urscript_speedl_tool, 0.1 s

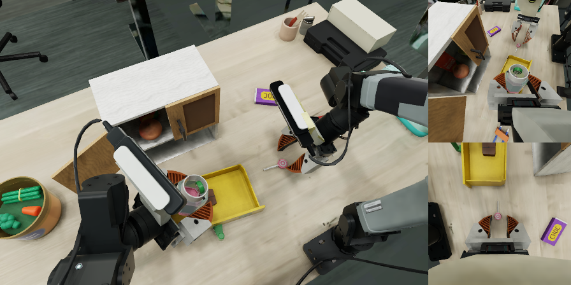R 191 621 281, -47 87 -15, -31 -1 95, 48. L -46 531 153, 56 61 56, 67 8 -74, 63. Camera 659, 0 89 46, 100 0 0

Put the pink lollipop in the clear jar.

speedl(in_tool([0.001, -0.004, -0.007, 0.00, 0.00, 0.00]), a=5) # right
rq_move(138) # right
speedl(in_tool([0.000, 0.000, 0.000, 0.00, 0.00, 0.00]), a=5) # left
rq_move(143) # left
